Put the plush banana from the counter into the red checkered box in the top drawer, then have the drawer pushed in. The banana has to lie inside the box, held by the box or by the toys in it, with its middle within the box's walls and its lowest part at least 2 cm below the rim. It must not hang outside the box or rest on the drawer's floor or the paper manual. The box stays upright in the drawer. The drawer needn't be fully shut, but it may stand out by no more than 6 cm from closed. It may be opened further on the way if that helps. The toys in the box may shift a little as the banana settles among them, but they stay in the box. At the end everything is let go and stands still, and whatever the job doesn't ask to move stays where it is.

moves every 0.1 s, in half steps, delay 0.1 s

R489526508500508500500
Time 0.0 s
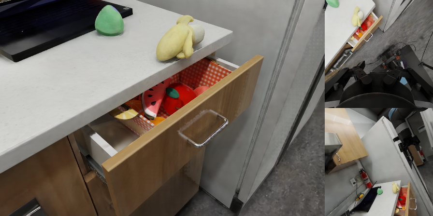C540 R550486308501600498600499500085

R481554516500514500500
R465594528500526500500
R458614533500530500500
R452630536500534500500
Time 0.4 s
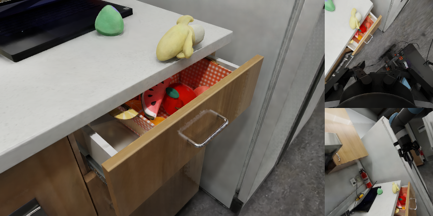C540 R544500312500600498599499486085

R452630534500534500500
R452630534500536500500
R452632534500536500500
R452632534500534500500
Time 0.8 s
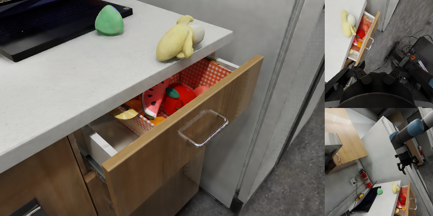C540 R536523320500600500593500464085

R452632534498534498500
R454632534498534498500
R454632534498536498500
R455630532500534500500
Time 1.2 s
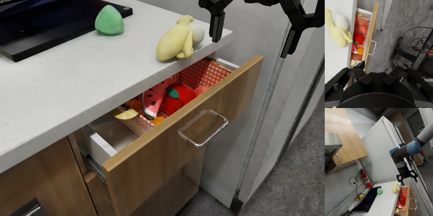C540 R527546327500600500583500444085

R455626530500534500500
R466604521500526500500
R475580515498520498500
R489542504498508498500
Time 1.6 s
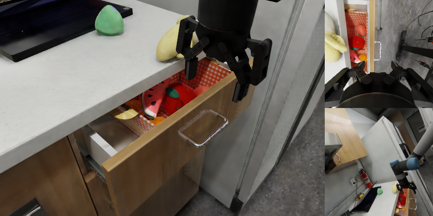C540 R520565333499600500572501430085

R496520499
R501504496
R501504496
R501504496
R501504496
R502504498
hold
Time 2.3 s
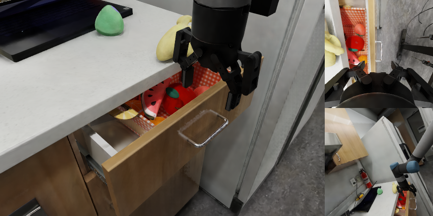C540 R519567333500600500571500430085

hold
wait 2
R500526500
R498552500
R502562498
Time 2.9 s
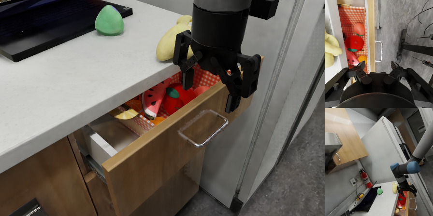C540 R519571333500600500571500430085

R505552495
R512528487
R517512484
R526500476
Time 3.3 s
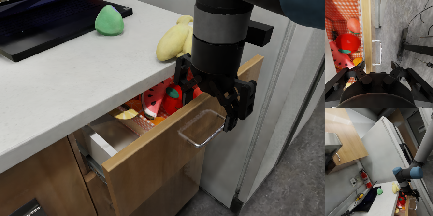C540 R521578330500600499571499430085

R531500473
R548498455
R562498442
R572498432
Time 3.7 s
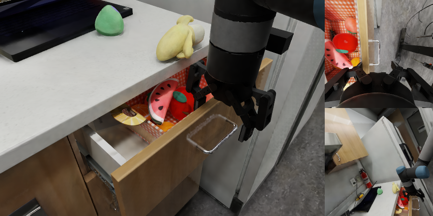C540 R529578323500600499571499430085

R570498435
R565498438
R560498443
R552498453
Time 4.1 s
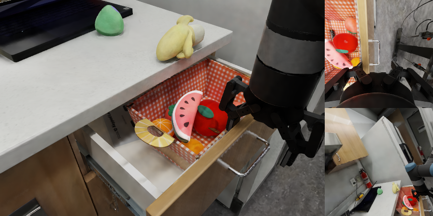C540 R540578311500600499571499430085

R547498458
R528498476
R513498491
hold
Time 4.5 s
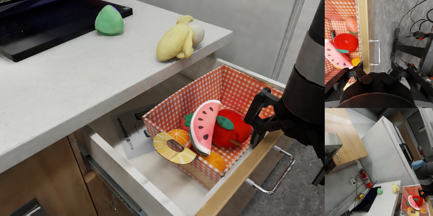C540 R546578305500600500571500430085

hold
hold
R492472510
R484446520
R471420537502502500500
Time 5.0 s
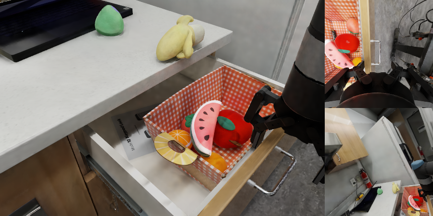C540 R545574307500600499571499430085

R465416548
R454414573
R449418590500502502500
R445422601
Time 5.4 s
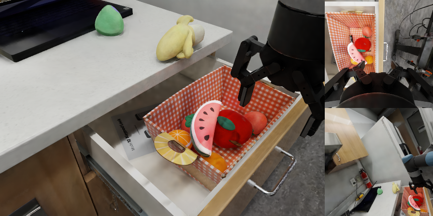C540 R538559319500600500570500429085

R443424601
R440430604
R438436608500502500500
R437452611
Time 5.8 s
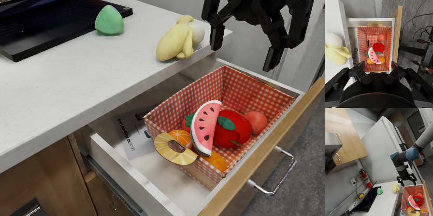C540 R527546338500600500569500428085

R433462614
R431480614500502500500
R431488612
R447498588
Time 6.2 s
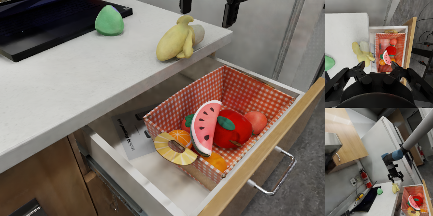C540 R515541359500600500568500427085

R458500566
R478502531
R488500513
hold
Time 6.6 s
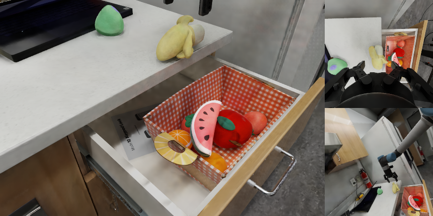C540 R511541368500600500568500427085

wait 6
R493526497
R491552494
R490572492500498500500
R494574493
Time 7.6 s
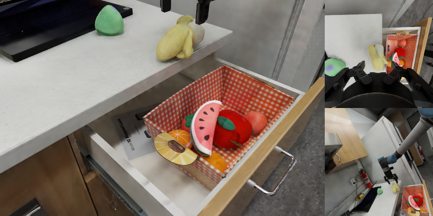C540 R509548367500600500568500427085

R497568496
R499564496
R502538498500500500460
R502520498500500500460
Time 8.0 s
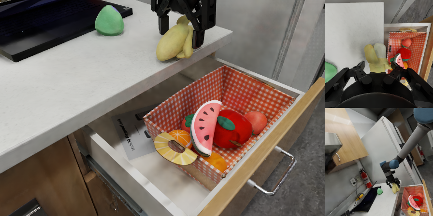C540 R509558367500600500569500428084

R502504498500500500460
R502504498500500500460
R502502498500500500460
R502502498500500500460
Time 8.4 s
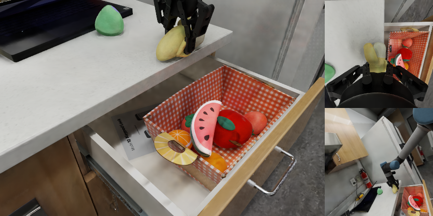C540 R509559367500600500569500428040

R502502498500500500460
R500500500500500500461
R500500500500500500461
R500498500500500500461
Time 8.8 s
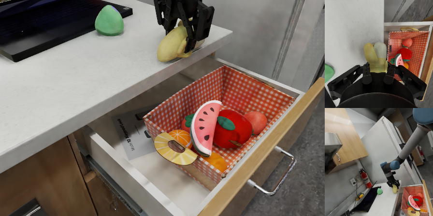C540 R509559366500600500569500428039

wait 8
R502468500500518500490
R506438499500538500490
R536430487500564500490
R567446476500576500490
R606482460500582500490
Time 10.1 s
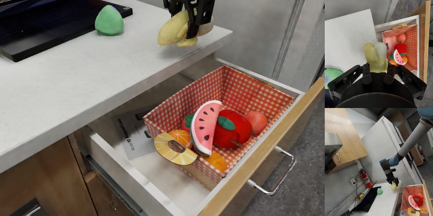C540 R514549364500600500541500409039

R623508452500582500490
R616546456500570500490
R591564467500558500490
R552594483500530500490
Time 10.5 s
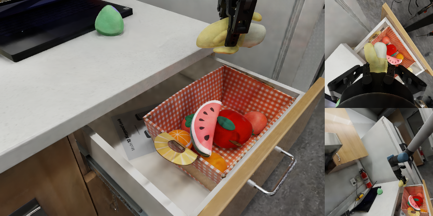C540 R534554356500600500497500400039

R527608492500512500490
R506618499
R504616499
R502596500
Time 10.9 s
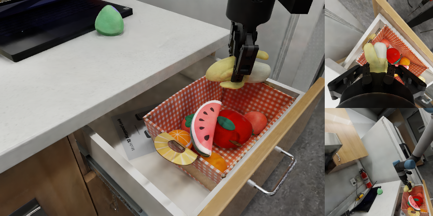C540 R537574355500600500492500400039

R504576499
R504558499
R504554497
R502534498
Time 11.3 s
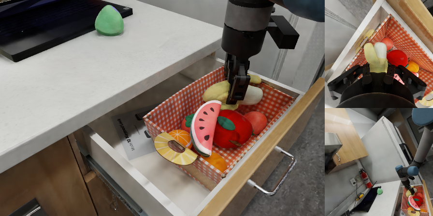C540 R537586355500600500492500400039

R502518498
R502506500
R502506500
R502504500
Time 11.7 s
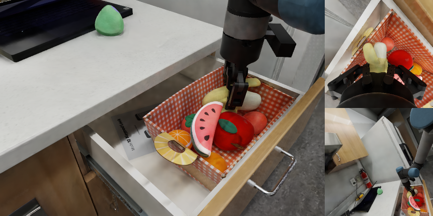C540 R537588355500600500492500400039

R502504500
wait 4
R500500500500500500523
R500500500500500500523
R500500500500500500523
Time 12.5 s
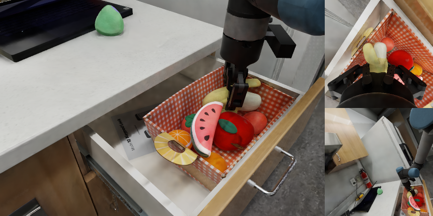C540 R537588355500600500492500400044

R500500500500500500517
hold
hold
hold
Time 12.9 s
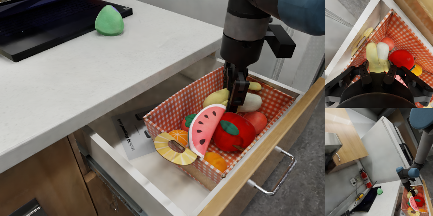C540 R537588355500600500492500400061

hold
hold
hold
hold
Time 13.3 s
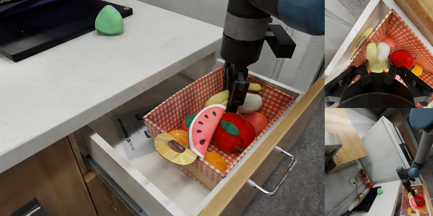C540 R537588355500600500492500400061

hold
R500470500
R500440500
R500404500502506500500
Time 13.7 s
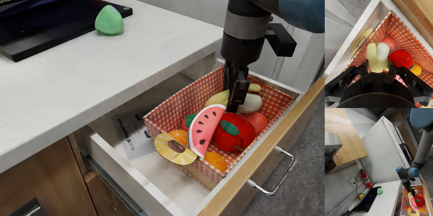C540 R537583354500600499492499400061

R500392502502510502500
R519394472503524504500
R537406441503534505500
R560444404503540505500
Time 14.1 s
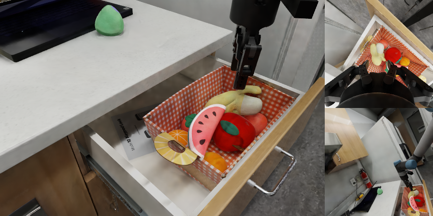C540 R540566349499600500479500402061

R571472390503538505500
R577496376503536505500
R577494378505538505500
R572506383505538505500
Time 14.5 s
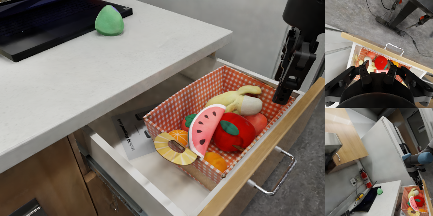C540 R554563328496600502456501410061

R567516388504540507500
R533550432504538507500
R502576471503536505500
R479584506501528504500
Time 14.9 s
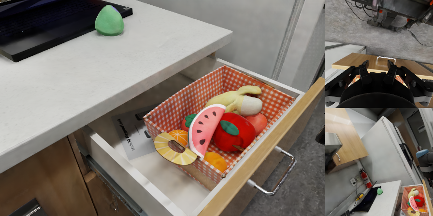C540 R562571314493600506436501423061

R477572509501520504500
R484540509500510502500
R492516502
hold
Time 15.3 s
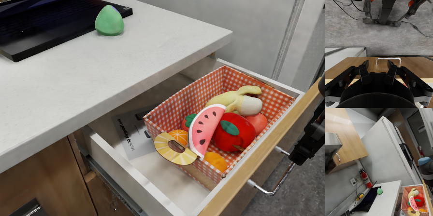C540 R559580315493599507429500430061

hold
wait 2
R491498508
R484498513
R479498519
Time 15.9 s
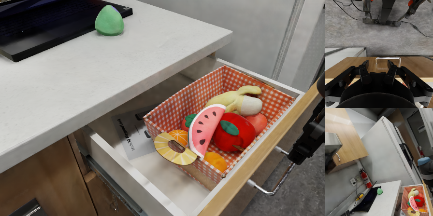C540 R558580316493599507429500430061

R480498520
R475498528502500502500
R470500533505500505500
R451500551512500510500
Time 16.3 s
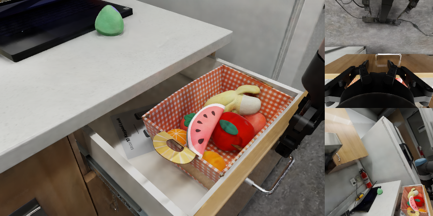C540 R554580320492599508429500430061

R438498566515500515500
R427498574518500517500
R427498574518500519500
R425498574520500516500
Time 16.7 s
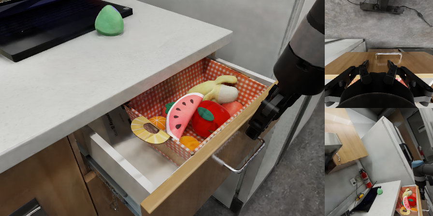C540 R542580332482597518429500430061

R425498574518500517500
R425498574518498517500
R427498574518498519500
R427498574518500519500
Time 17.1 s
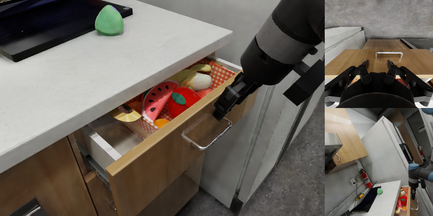C540 R529580345472592528429500429061

R429498572518500517500
R439498561513500512500
R451496551507500507500
R459496541
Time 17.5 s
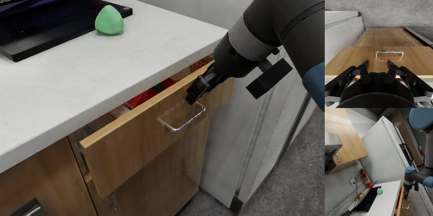C540 R518580356465587535429500430061

R461498539
R474500524
R488500511
hold
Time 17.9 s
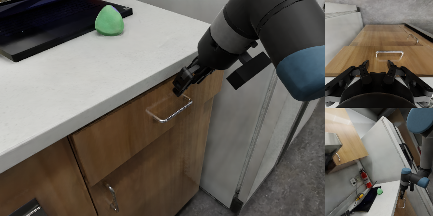C540 R513580361465586536429500430061

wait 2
R519492482
R537484462
R559458441500500500512
R566440435500500500512
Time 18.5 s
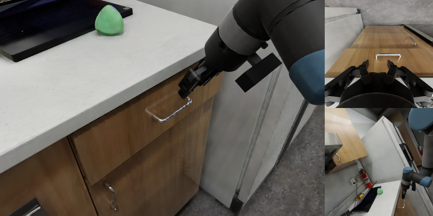C540 R518578355465587535429500430062

R570418435500500500519
R565410440500500500508
R550422453502500500511
R538440464
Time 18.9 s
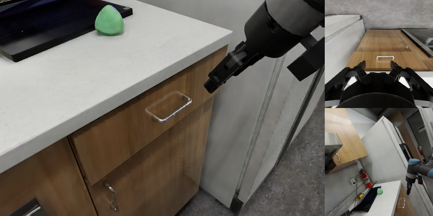C540 R530562344465587536429500429081

R521472481
R511488492
hold
hold
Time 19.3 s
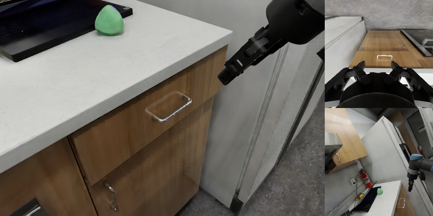C540 R532559342465586536429501429085

hold
hold
hold
hold
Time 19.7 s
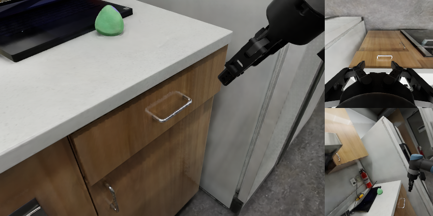C540 R532559342465586536429501429085

hold
hold
hold
hold
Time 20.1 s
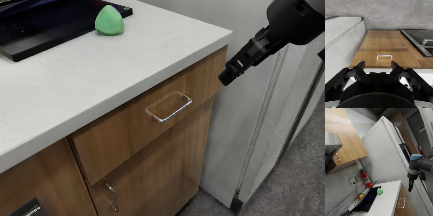C540 R532559342465586536429501429085

hold
hold
hold
hold
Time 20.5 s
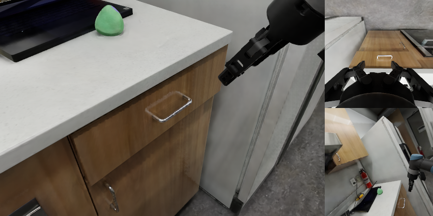C540 R532559342465586536429501429085

done
